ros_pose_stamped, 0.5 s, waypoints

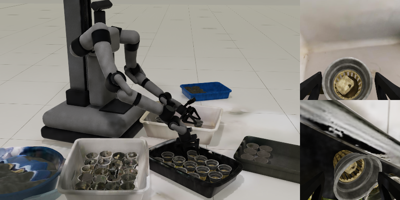R 545 -155 54, 30 13 -95, 94 14 31, 67. L 478 245 62, 88 -8 -47, -9 -100 0, 67. Camera 890 -1644 893, -33 88 -34, 94 35 0
right_pose: {position: {x: 0.5446, y: -0.1549, z: 0.0538}, orientation: {x: 0.639, y: 0.752, z: 0.147, w: 0.071}}
right_gripper: {position: 0.0668}
left_pose: {position: {x: 0.4777, y: 0.2455, z: 0.0621}, orientation: {x: 0.856, y: -0.039, z: 0.515, w: 0.022}}
left_gripper: {position: 0.0667}

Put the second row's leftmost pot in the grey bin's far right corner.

right_pose: {position: {x: 0.5433, y: -0.1522, z: 0.0386}, orientation: {x: 0.638, y: 0.754, z: 0.142, w: 0.064}}
left_pose: {position: {x: 0.4474, y: 0.2426, z: 0.0724}, orientation: {x: 0.865, y: -0.264, z: 0.421, w: -0.068}}
left_gripper: {position: 0.0243}
